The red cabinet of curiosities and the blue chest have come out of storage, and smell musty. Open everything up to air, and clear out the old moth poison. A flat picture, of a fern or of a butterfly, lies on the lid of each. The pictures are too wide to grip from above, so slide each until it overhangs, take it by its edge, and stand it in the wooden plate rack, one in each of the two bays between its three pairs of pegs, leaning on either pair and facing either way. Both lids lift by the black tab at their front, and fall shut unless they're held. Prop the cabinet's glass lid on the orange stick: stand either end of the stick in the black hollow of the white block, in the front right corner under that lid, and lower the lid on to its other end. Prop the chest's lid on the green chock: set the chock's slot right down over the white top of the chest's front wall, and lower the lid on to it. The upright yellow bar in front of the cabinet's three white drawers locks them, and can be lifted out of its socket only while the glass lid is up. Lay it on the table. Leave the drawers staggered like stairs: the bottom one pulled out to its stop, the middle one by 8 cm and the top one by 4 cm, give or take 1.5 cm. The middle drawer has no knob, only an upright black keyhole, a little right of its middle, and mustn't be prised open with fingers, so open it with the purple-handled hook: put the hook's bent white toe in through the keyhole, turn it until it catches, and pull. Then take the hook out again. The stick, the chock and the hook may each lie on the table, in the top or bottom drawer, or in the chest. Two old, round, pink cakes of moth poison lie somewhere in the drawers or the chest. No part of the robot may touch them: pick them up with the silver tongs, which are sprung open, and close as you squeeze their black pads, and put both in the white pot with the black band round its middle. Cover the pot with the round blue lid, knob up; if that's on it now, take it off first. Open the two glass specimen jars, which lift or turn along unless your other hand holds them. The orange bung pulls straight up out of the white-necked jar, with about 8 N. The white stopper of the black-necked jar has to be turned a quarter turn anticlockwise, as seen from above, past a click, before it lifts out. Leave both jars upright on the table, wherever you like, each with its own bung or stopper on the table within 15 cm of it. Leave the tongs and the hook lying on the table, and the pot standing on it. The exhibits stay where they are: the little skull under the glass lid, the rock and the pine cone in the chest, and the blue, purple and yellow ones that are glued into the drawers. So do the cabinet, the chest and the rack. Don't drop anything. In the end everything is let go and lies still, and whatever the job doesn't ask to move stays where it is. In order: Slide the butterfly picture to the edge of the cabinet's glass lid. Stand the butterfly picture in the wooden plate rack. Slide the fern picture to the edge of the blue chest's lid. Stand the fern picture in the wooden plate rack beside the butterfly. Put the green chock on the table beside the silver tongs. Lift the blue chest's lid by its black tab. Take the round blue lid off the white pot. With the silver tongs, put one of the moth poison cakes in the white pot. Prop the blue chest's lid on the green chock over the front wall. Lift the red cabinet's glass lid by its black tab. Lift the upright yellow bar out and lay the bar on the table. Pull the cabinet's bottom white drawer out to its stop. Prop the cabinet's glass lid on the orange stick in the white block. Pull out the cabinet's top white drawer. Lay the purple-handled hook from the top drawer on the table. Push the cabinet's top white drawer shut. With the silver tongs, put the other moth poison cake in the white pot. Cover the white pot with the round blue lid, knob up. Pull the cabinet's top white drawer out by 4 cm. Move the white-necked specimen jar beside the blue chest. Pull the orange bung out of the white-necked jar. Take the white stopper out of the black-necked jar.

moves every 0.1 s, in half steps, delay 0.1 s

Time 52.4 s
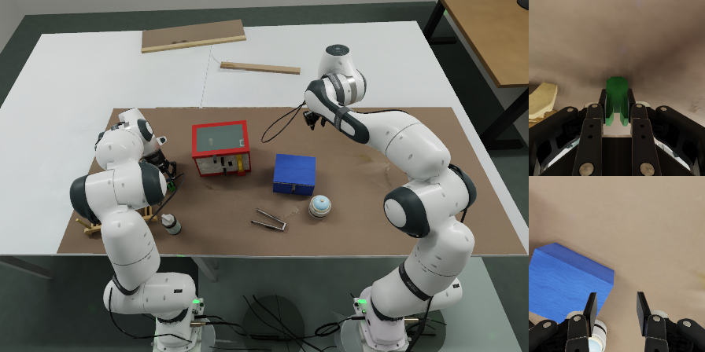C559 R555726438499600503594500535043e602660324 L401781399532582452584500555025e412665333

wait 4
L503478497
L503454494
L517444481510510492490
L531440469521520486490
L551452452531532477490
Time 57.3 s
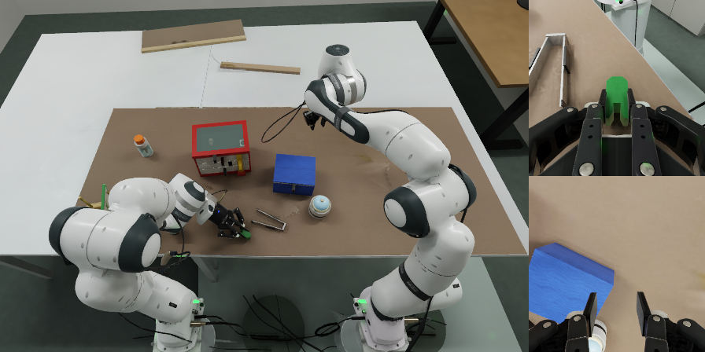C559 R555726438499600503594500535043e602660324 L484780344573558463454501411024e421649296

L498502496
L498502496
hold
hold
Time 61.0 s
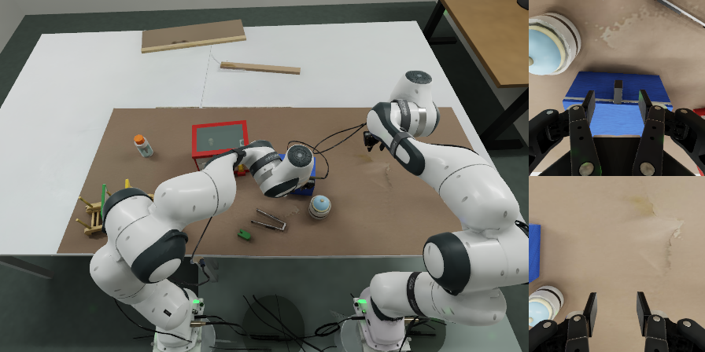C559 R607725410499600504600500506043e612648286 L532756383505597524400503509053e439652301

R499500504 L503554535505504507500
R500500506 L496556531503504506500
R500500506 L490556529502504507500
R500500506 L489544527502502507500
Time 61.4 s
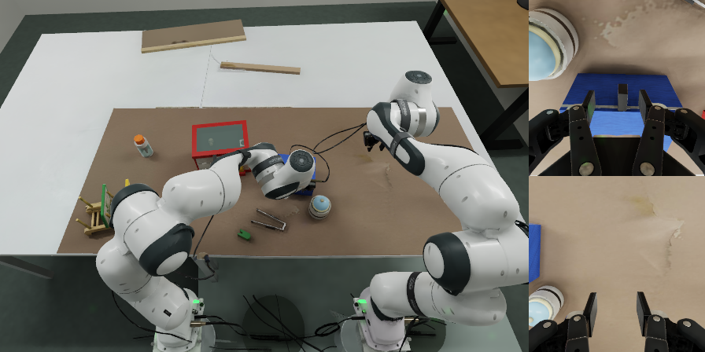C559 R607725410499600504600500506043e612648286 L533762385505597525401503511053e441653304

R500500506 L486532525500502506500
R499500504 L487522523
R500498503 L486514522
L487514520
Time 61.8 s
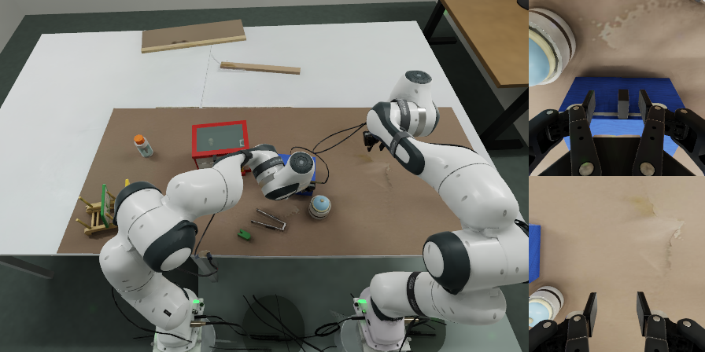C559 R607726410499600504600500506043e612648287 L533764385505597525401502512053e442654306

L487514520502500507500
L488514519
L494510513
L498504509
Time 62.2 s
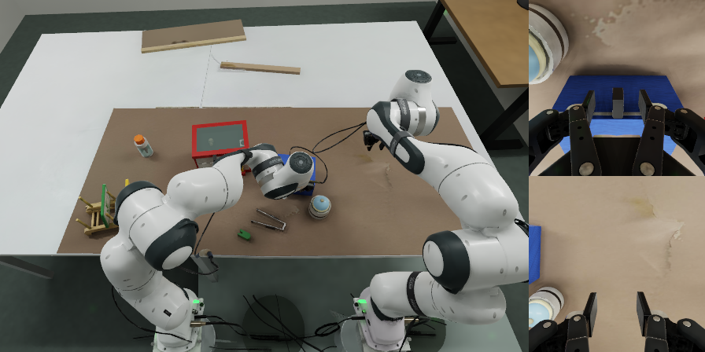C559 R607725411499600504600500506043e612648287 L532766387503597526401500512053e442655307

hold
hold
L497498497
L496498496
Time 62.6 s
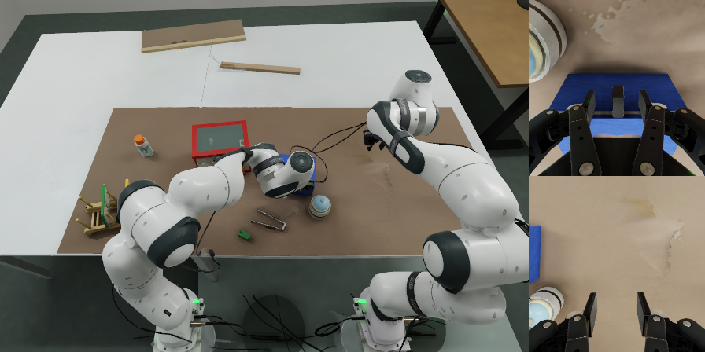C559 R607725411499600504600501506043e612648287 L532766388503596526401500512053e443655308

L498498496
L498498496
L500498497
L501500496
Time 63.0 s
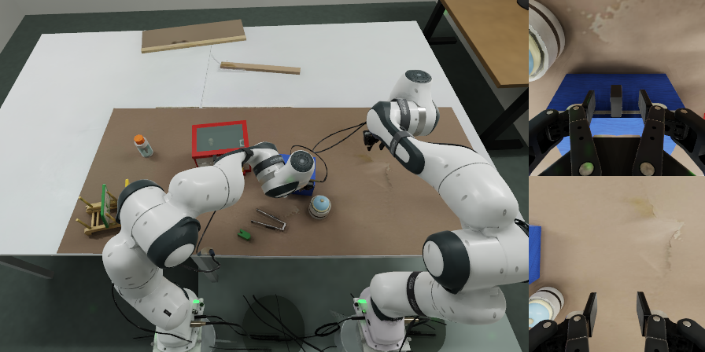C559 R607725411499600504600501506043e612648287 L532766388502597526401499512053e443655308

L501500496
hold
hold
hold
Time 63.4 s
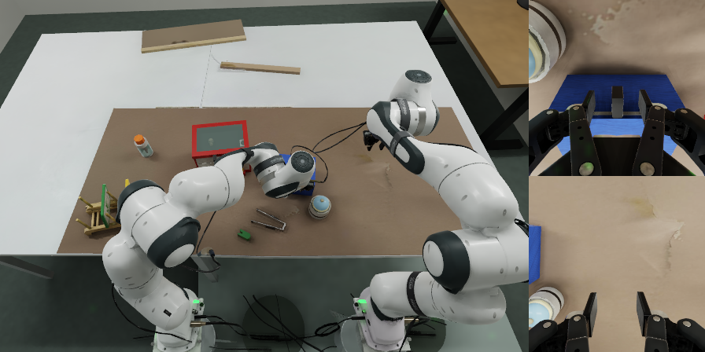C559 R607725410499600504600501506043e612648287 L532766388502597526401499512053e443655307

hold
L497500500500500500460
L497500500500500500460
L497500500500500500460
L497500500500500500463
